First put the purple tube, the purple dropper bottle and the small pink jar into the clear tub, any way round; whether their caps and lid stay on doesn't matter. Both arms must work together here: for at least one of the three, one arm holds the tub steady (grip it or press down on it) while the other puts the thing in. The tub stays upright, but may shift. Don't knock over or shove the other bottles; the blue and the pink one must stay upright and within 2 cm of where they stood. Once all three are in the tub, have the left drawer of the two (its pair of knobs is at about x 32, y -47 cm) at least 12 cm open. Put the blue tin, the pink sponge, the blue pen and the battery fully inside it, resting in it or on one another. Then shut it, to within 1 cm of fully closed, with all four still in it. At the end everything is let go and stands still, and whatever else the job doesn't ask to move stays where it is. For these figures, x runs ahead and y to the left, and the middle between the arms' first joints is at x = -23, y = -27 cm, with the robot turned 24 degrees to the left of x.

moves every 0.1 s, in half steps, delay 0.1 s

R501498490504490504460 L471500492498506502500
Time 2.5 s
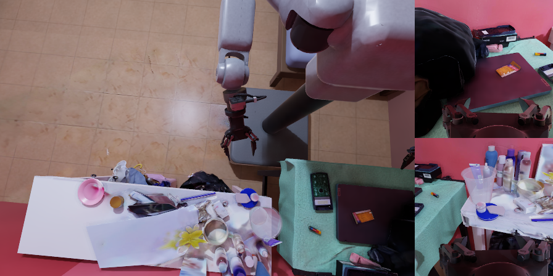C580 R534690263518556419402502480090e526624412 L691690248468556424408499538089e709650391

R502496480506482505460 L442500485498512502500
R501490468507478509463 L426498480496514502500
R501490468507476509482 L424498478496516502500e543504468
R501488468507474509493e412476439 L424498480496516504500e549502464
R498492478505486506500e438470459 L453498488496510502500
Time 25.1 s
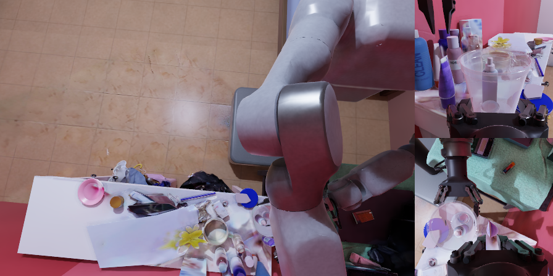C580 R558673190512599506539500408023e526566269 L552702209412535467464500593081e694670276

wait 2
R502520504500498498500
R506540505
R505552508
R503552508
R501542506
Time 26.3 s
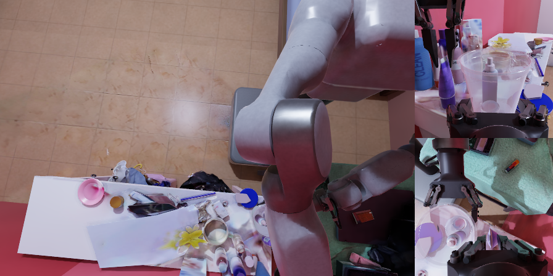C580 R560687192513599506540500408014e526571266 L552702209412535467464500593081e694670276

R498502500500500502486
R498500498498500500489
R498500498498500500489
R496500500500500500489
R494484501
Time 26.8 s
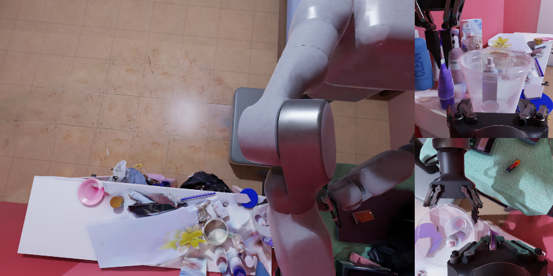C580 R561687192513599506541500409012e527570267 L552702209412535467464500593081e694670276

R494466499
R496432496
R497408494
R497390494
R496386496
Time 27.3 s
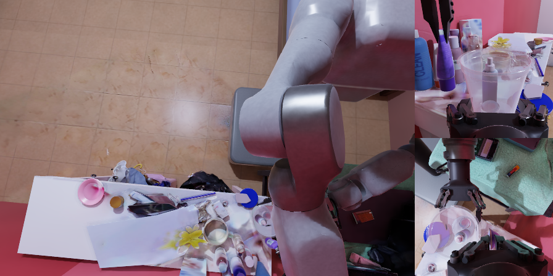C580 R561671193513599507541502409012e527564270 L552702209412535467464500593081e694670276

R496402496
R496422498e512456523
R496458500e511470515
R492482497
R494498499
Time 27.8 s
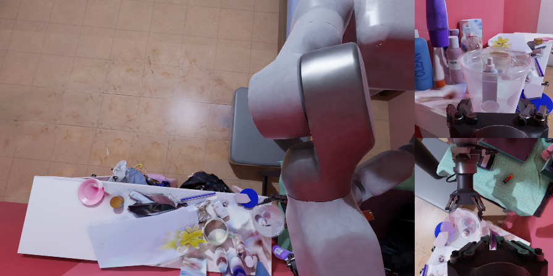C580 R560656193513599506541500409012e527556275 L552702209412535467464500593081e694670276

R496500498
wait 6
R494500525500502500490
R488500551
R482498572500504500490
R480496576500506500490
R485496560e478466550
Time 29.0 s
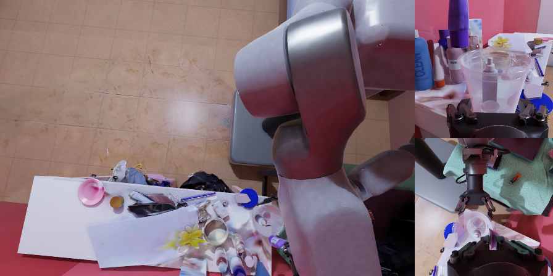C580 R558656205512599506538500408012e523551282 L552702209412535467464500593081e694670276

R487500557500504498490e482468550
R484504566
R487504557500504500490
R491528535
R496556520
